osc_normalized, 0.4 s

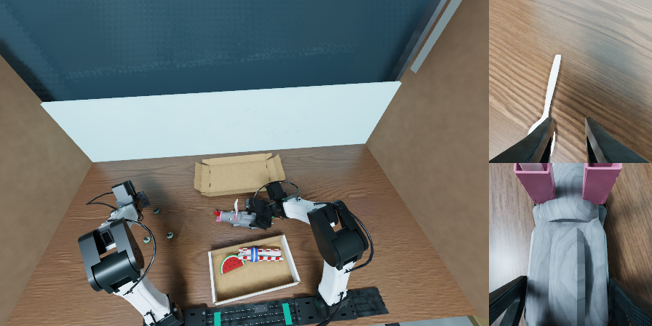R 342 -41 36, 16 64 -76, 97 -25 -1, 62. L 446 467 87, 61 35 -71, 50 -86 1, 26. Camera -45 9 872, 65 -4 -76, -8 -100 -2

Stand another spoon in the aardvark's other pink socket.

[-0.003, 0.000, -0.004, 0.000, 0.000, 0.000, 0.55, 0.052, 0.210, -0.033, -0.002, -0.001, -0.029, 0.43]
